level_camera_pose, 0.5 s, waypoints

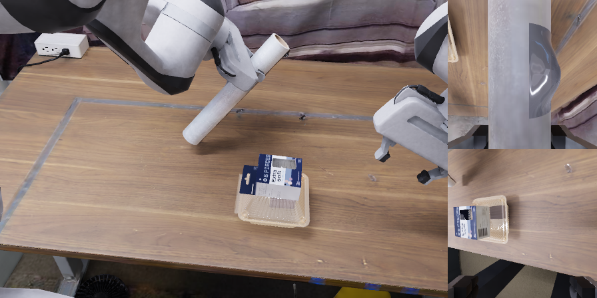R 304 510 487, -47 88 -3, 88 46 -14, 76. L 69 493 754, 76 64 15, -18 -2 98, 45. Camera 717, 0 70 72, 100 -1 0
R576627372453588497588546486076 L517623438576564515482498598045

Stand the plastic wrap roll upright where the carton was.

R576627372453588497588546486078 L532611428595526515485497599038
